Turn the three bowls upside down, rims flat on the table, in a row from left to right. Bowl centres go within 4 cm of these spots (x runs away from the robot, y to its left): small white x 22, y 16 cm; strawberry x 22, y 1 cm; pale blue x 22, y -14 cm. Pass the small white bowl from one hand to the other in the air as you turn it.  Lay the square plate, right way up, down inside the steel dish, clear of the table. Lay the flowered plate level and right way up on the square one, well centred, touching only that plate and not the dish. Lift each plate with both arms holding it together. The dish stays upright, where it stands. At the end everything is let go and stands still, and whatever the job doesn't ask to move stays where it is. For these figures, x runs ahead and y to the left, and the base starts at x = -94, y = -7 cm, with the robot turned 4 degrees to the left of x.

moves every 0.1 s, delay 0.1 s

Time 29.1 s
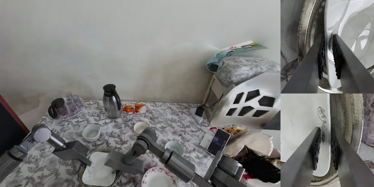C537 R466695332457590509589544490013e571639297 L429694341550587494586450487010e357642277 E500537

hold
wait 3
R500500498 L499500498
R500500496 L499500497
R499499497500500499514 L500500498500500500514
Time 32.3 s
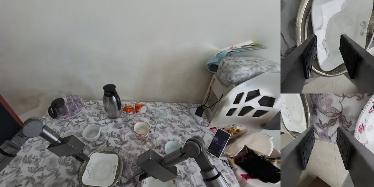C537 R502681320435576501575564482030e595658266 L428682340550586494585449487030e354639280 E500537

R589513481503506499500e541508437
R583512478504505496500e537503442
R571509478504503495500e531498452
R553506481503502495500e523497465
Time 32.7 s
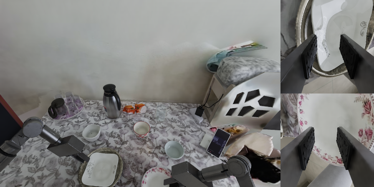C537 R537685313437577510575563481030e611661243 L428682340550586494585449487030e354639280 E500537

R532504489501501497500e514497479
R512502495e506499493
R502500499
hold
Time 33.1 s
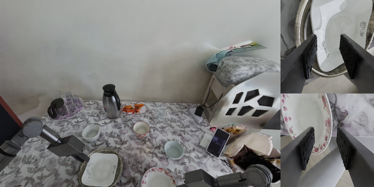C537 R548686308440579512577561481030e616660234 L428682340550586494585449487030e354639280 E500537

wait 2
L506501500e502500502
L524503499499501498500e509502507
L547506496497502496500e518503514
L567507493496502496500e526503521
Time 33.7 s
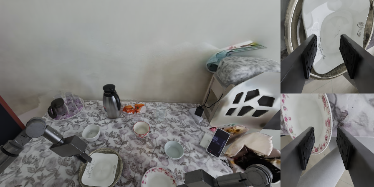C537 R548686308440579512577561481030e616660234 L434683339552585492584448488030e356639282 E500537

L580506488496504496500e532502526
L588505482497505496500e537500528
L589503476497505496500e539499528
L584502472498506497500e540497527
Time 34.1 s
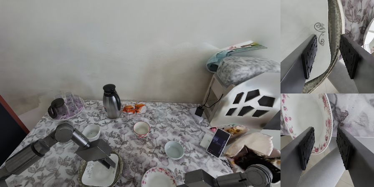C537 R548686308440579512577561481030e616660234 L468686333556582485581442487030e370640293 E500537

L575501470498506498500e538495524
L561501471499505498500e533494520
L545501477500504499500e525495514
L526500486500503500500e516496509
